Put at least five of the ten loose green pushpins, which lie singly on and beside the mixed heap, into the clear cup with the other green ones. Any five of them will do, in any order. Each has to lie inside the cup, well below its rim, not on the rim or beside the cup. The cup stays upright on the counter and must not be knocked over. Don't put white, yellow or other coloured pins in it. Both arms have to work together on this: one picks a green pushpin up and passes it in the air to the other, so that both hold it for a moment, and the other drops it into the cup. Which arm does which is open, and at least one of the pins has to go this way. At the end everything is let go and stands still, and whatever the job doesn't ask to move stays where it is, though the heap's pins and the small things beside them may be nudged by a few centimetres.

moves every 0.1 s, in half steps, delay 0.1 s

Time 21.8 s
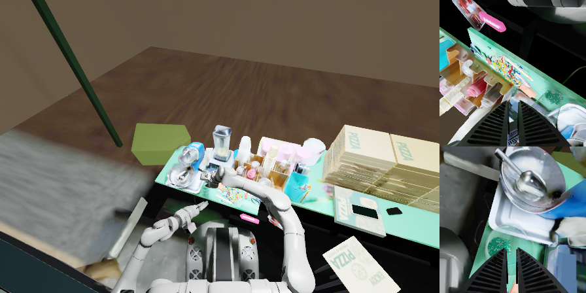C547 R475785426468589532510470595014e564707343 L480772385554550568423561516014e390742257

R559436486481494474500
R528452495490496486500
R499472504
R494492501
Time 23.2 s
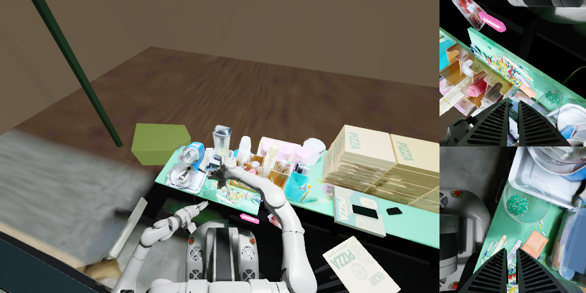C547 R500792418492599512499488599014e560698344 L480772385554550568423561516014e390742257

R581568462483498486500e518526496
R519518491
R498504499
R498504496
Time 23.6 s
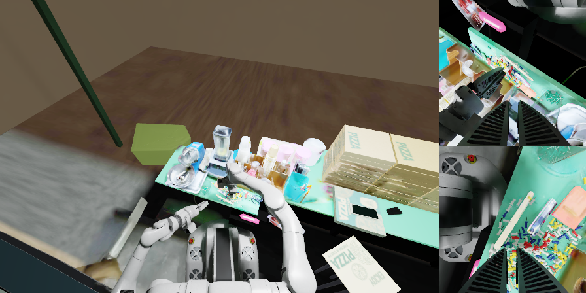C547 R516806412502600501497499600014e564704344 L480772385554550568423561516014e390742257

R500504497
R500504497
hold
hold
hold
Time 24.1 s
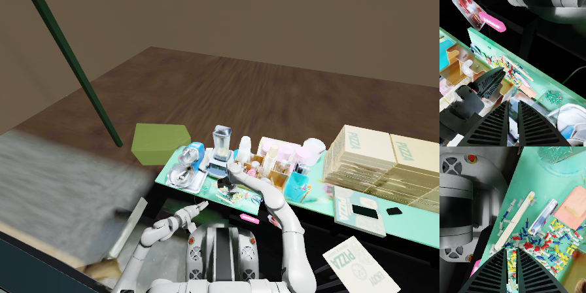C547 R516806411502600501497499600014e564704344 L480772385554550568423561516014e390742257

hold
R500504500
R500508500
R500508500
R500508503
R500508503
R500510503e502488501
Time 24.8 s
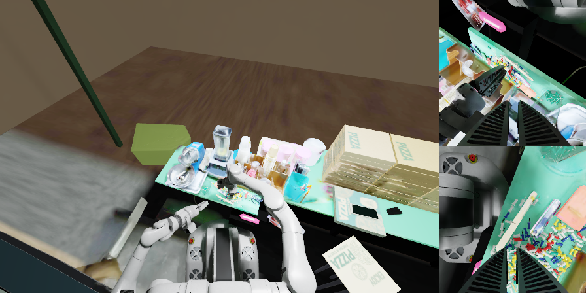C547 R516808411502600500497500600014e563705343 L480772385554550568423561516014e390742257

R502510504e500486503
R496498509
R495500507
R498504503
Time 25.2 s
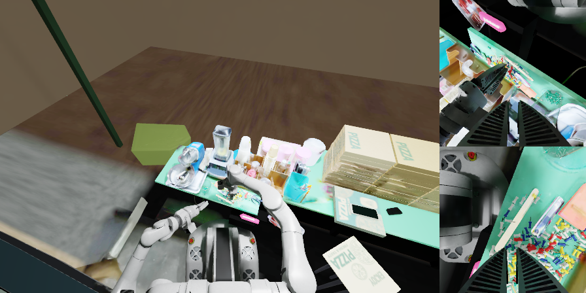C547 R517810411502600501496499600014e563704344 L480772385554550568423561516014e390742257

R497508500
R497510500
R497506500
Re502490501
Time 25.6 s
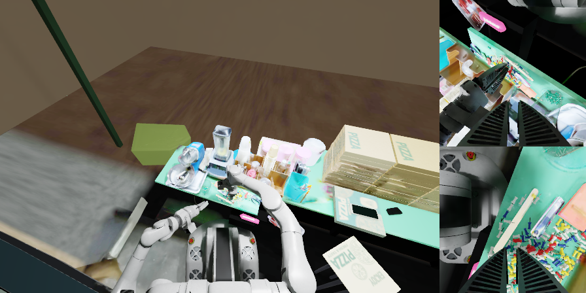C547 R517811411502600501496499600014e563705344 L480772385554550568423561516014e390742257

Re503488502
R498496503
hold
hold
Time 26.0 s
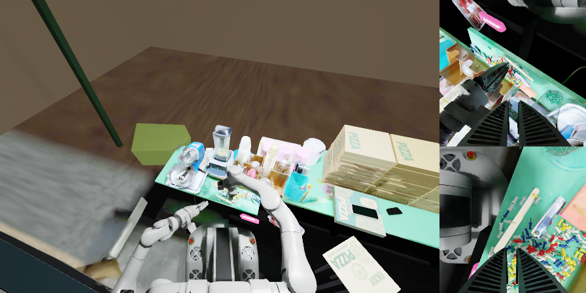C547 R517811411502600501496499600014e562704344 L480772385554550568423561516014e390742257

R499498502502502501486
R499500502502502501486
hold
hold
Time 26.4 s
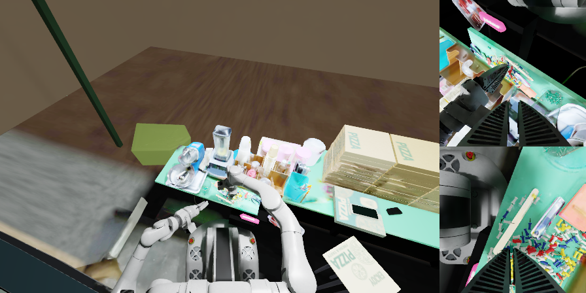C547 R517812411502600501497499600004e563703344 L480772385554550568423561516014e390742257

hold
R480466508509496501497
R458436514518492503497
R439426523528488505497
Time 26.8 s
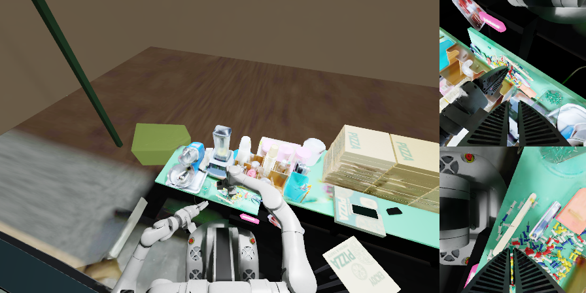C547 R514808412501600505495495600004e564701344 L480772385554550568423561516014e390742257

R431432527534486504497
R428438525534484504497
R427438524534484504497
R427440524534484504497
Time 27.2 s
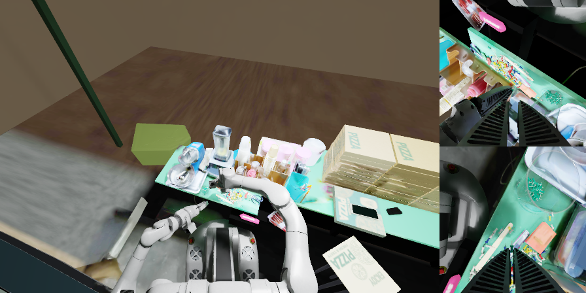C547 R499794418495596528486472595004e567693345 L480772385554550568423561516014e390742257

R427440524534484504497
R427440527534484504497
R424440527537484504497
R452464515520490502497
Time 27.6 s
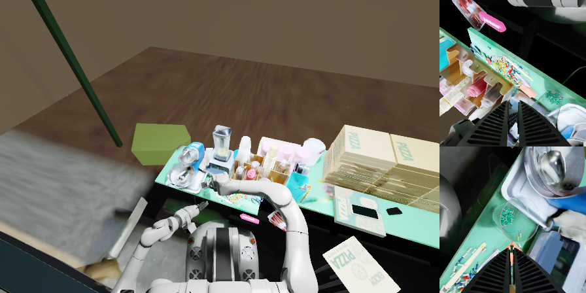C547 R484781424488586549478450584004e566690345 L480772385554550568423561516014e390742257

R484492501507496500497
hold
hold
hold
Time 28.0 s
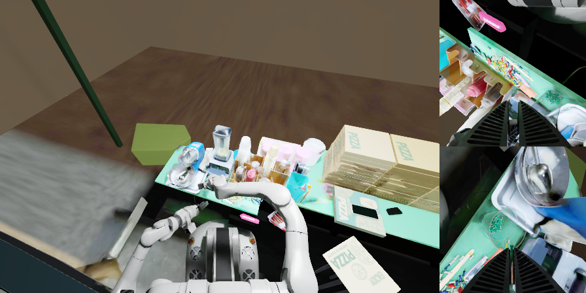C547 R480778424486583553476445580004e565690345 L480772385554550568423561516014e390742257

hold
hold
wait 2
R493508507e490506500
R476534520e468524500
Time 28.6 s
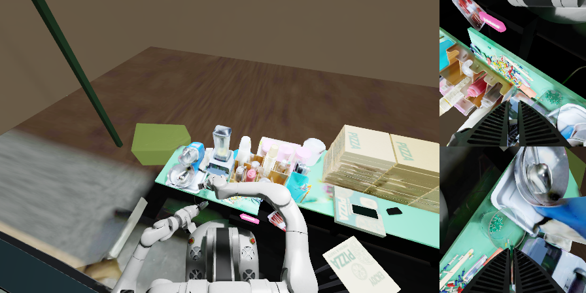C547 R480779425486583554476444579004e564691345 L480772385554550568423561516014e390742257

R455562532497500500497e443546497
R445580532e428560491
R448578522e433558487
R461556507e454542489
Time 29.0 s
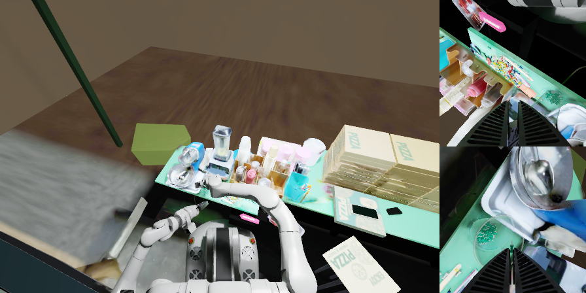C547 R473789433487583554477444580004e555698344 L480772385554550568423561516014e390742257

R480528498e477520494
R492512494
R498506496
R498504496
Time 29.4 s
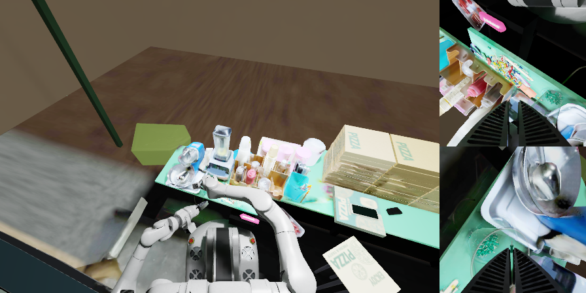C547 R469793433486583554477445580004e550703343 L480772385554550568423561516014e390742257

R500504497
R500504497
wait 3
R498500499501498498514
R500500500501500498512
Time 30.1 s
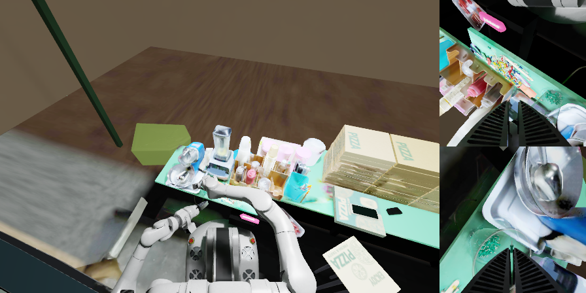C547 R469794433486583553476445580004e550703343 L480772385554550568423561516014e390742257

R497500500500500500510
hold
hold
hold
